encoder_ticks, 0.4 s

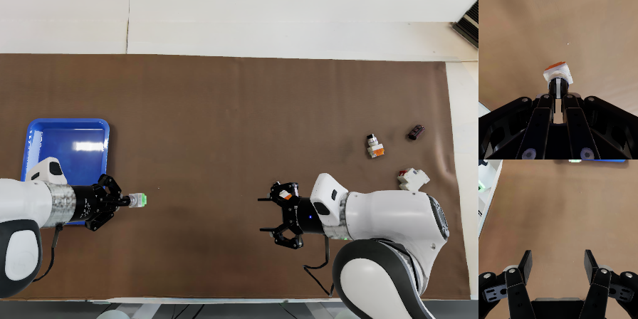R joints 42 -16 -16 -137 50 130 -98, 411 -69 229, -4 70 -71, 100 6 0, 66. L joints -3 -20 -7 -138 -25 119 -66, 440 281 193, 1 -34 -94, 95 -29 12, 9. Camera 454 2 875, 14 -2 -99, 0 -100 2
2522,1863,1867,486,2615,3529,931,66,2016,1822,1966,482,1759,3403,1300,9

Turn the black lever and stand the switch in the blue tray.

2522,1863,1867,486,2615,3529,931,66,2062,1841,1974,512,1868,3383,1297,0
